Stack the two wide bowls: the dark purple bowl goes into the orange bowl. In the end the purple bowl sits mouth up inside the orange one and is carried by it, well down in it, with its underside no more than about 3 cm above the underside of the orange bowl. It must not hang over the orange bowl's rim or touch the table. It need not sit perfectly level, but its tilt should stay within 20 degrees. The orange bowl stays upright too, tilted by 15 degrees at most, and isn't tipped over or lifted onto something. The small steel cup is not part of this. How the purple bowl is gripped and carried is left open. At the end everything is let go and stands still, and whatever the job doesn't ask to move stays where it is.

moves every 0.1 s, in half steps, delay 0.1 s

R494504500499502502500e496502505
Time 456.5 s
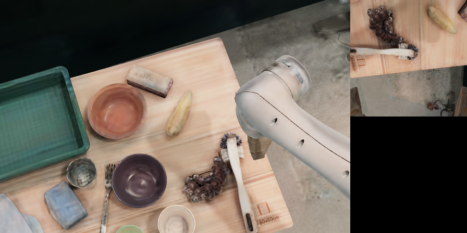C569 R538752340496599511523512403137e582655253

R472518504495508503500e486504523
R444536505490518505500e472508548
R412552506485524508500e457512568
R394562502481528507500e441514580
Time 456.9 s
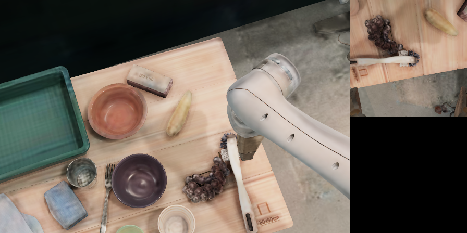C569 R529758341493600505509506401137e577656260

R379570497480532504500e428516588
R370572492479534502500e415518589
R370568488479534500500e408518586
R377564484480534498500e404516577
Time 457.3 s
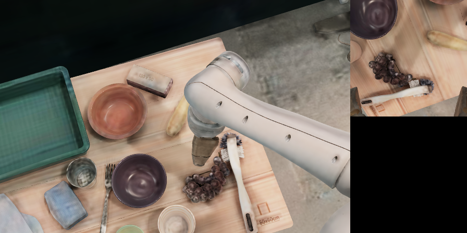C569 R505771340490599493480491402137e563659276

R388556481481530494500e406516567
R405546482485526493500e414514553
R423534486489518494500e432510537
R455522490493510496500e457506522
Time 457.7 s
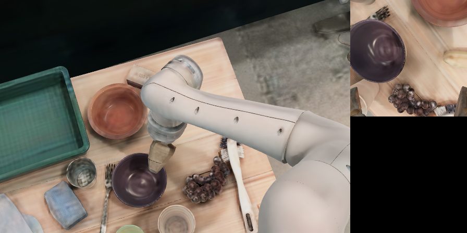C569 R487780337492598484459482411137e549662286

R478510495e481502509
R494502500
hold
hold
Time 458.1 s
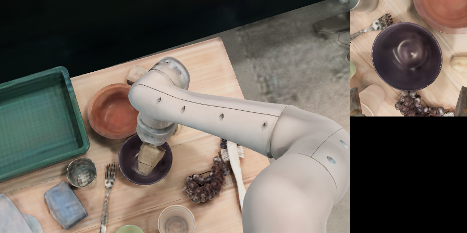C569 R485781336492598483458481411137e545662288

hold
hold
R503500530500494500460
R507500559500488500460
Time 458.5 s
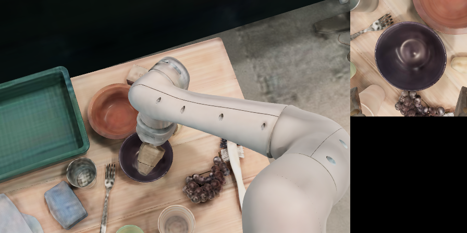C569 R485781338492598483460481411123e544663289

R503504543500492500460
R503506543500492500460
R506504561500488500460
R504504545500492500476
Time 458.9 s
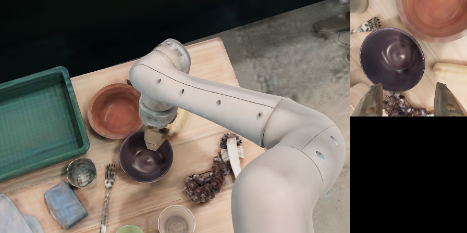C569 R486781350493598483466482408059e541668293

R498524518498496499491
R500538513498496499500
R500560500
R497572491
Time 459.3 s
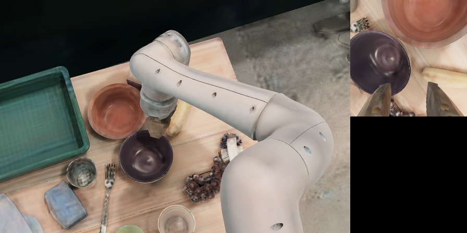C569 R486788353494598483469481407051e539673297

R497546489
R497536489
R497540491
R499532491500500500460
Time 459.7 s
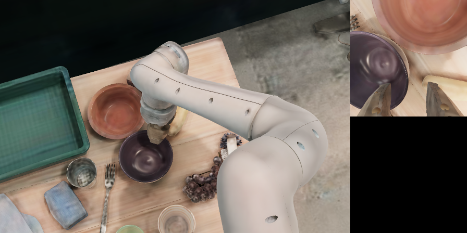C569 R486797352494598482469481407051e538677299

R499512496500500500460
R499500497500500500464
R499500497500498500483
R500500500500498500493
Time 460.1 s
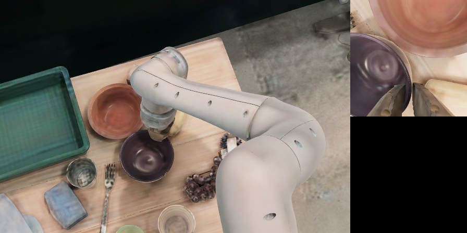C569 R485798351494598482468481407008e538678300

R500500500500500500493
R500500500500500500493
R500464500
R500428500
R491404514
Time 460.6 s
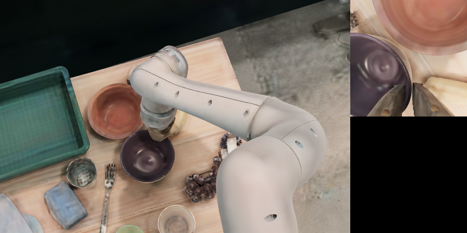C569 R486793350495598481469481407008e538676299

R486402525
R488440519
R491478508
R498496499
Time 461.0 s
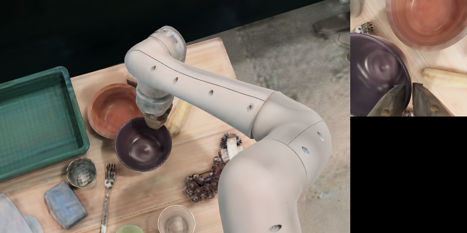C569 R484781353494598482468481407008e538671296

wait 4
R496498505500504500493e499504502
R489498522500518500493e496512507
R477502539502534501493e489522515
R469506551502546501493e483530520
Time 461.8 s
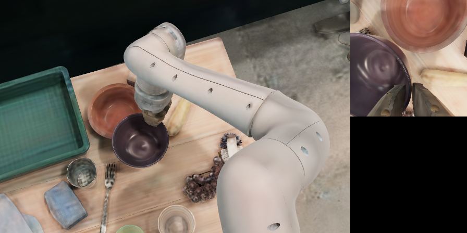C569 R482780358492598484456482412007e536673298

R468508561500554500493e480538523
R467508563500556500493e480542525
R471510560500554500493e481542521
R474510550499550502493e483538520
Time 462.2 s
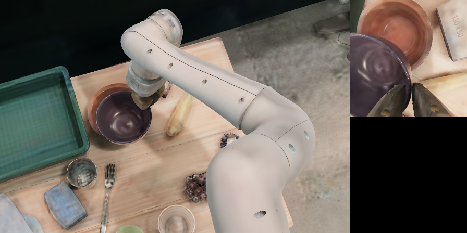C569 R476780371486598489424482437007e533680301

R479510540497540501493e487530515
R486508525499522502493e491520510
R494506511500508500493e494510505
R499502504
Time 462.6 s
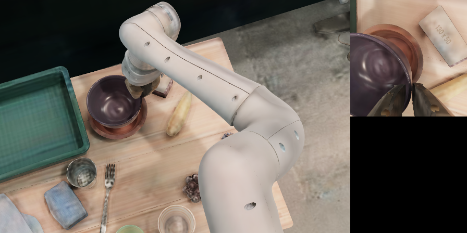C569 R473781376484598491414481453007e531684304

hold
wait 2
R499524502
R499542502
R499548497
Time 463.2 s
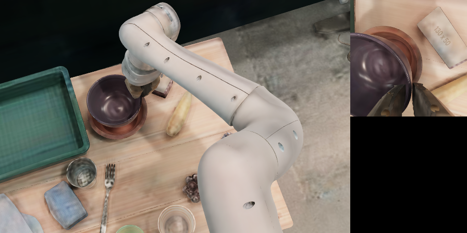C569 R473785377484598491414482453007e531686304

R499534497
R499526497
R500524500
R500522500
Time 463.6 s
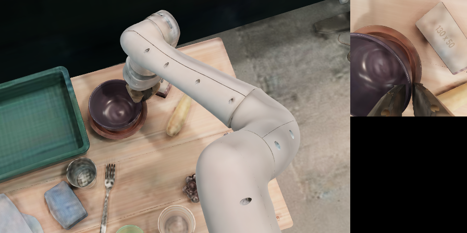C569 R473791377484598491413482453007e530689306

R499520497
R498514499
R499512497
R500512500
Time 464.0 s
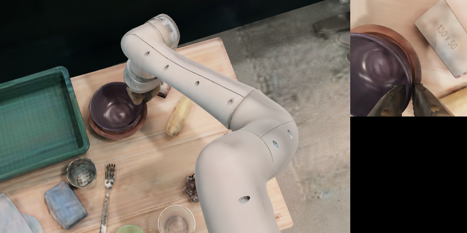C569 R473794377484598491414482453007e530690306

R500512500
R500510500
R500502500499500502527
R500498500499500502527
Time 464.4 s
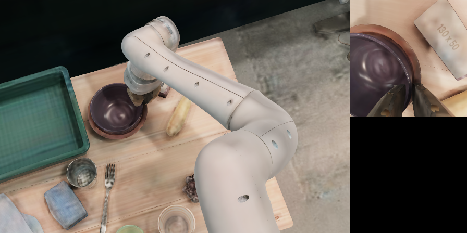C569 R473795377484598491414481453014e530691306

R500500500500500500519
hold
hold
hold
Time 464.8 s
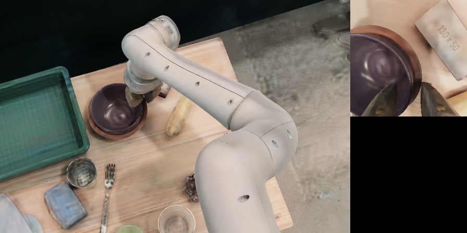C569 R473795377483598491414481453033e530690306

R503460499500500500521
R501420498500500500521
R499390504502500501525
R501382504502500501516
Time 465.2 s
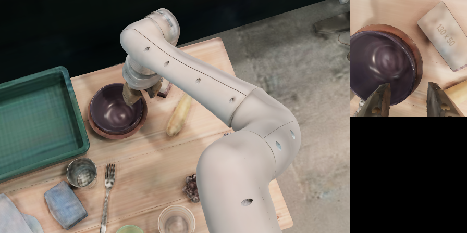C569 R473782376484598490414481453060e531686304

R499426504502500501508
R499474504
hold
hold
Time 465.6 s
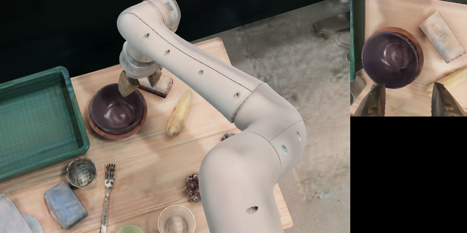C569 R473773377483598491414481453068e531681302

hold
hold
hold
hold
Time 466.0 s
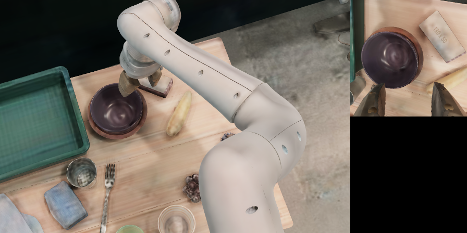C569 R473773377483598491414481453068e531681302

hold
hold
hold
hold
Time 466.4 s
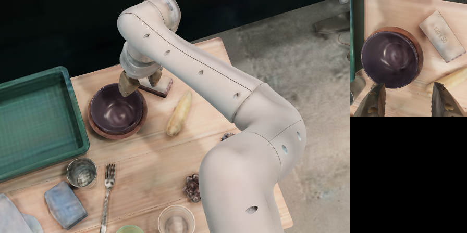C569 R473773377483598491414481453068e531681302

hold
hold
hold
hold
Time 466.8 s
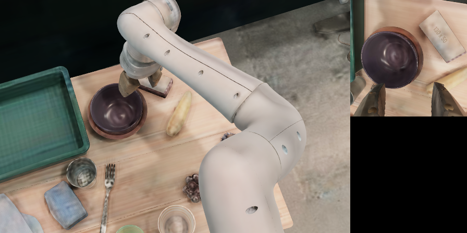C569 R473773377483598491414481453068e531681302

done
